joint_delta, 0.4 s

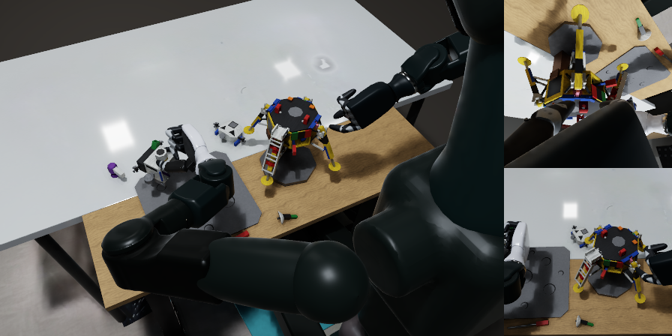R joints -96 -64 109 -27 -98 0 -17, 381 -89 231, 47 45 -76, -65 76 5, 29, tips -30 56 214, -22 101 208, -28 67 143, -46 80 131, -69 89 130. L joints -53 45 -72 -8 104 -1 -53, 545 284 136, 65 58 -49, 69 -72 7, 28, tips 7 69 218, 1 117 214, 16 73 153, 34 84 140, 58 94 142. Camera -140 383 901, 56 -28 -78, -45 -89 0

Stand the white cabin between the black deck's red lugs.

R496458506466488498499507t500500500 L480579514404487473587472m500500500
